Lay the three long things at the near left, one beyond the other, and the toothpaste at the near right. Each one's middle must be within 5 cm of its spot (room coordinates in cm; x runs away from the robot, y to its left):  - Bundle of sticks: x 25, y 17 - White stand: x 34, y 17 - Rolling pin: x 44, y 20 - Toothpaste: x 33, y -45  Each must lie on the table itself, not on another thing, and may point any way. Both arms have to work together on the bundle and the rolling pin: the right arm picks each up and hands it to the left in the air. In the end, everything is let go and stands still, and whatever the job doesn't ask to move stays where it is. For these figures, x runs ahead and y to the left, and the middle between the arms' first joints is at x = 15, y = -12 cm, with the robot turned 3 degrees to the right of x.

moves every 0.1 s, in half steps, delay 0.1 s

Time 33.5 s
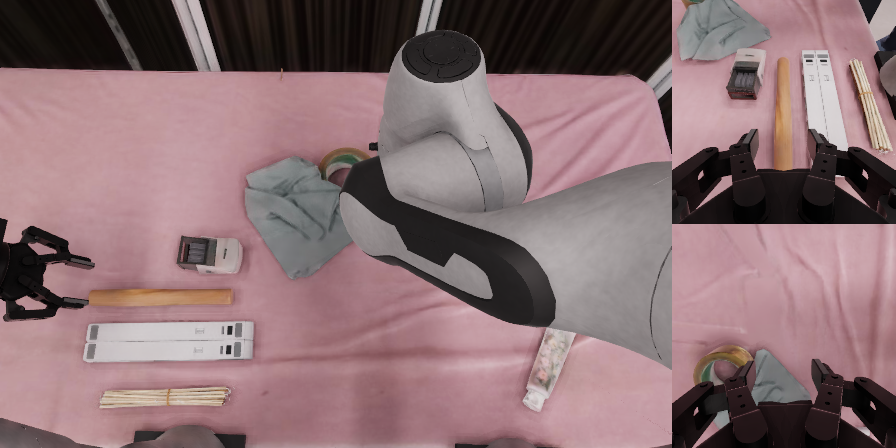C569 R524677324501600500502500400056e566552232 L406693297567574502502500400050e431557253

hold
hold
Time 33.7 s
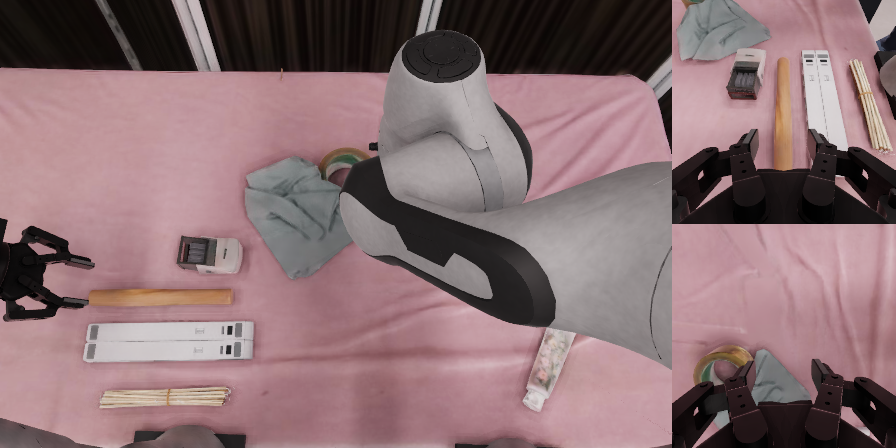C569 R524677324501600500502500400056e566552232 L406693297567574502502500400050e431557253

done
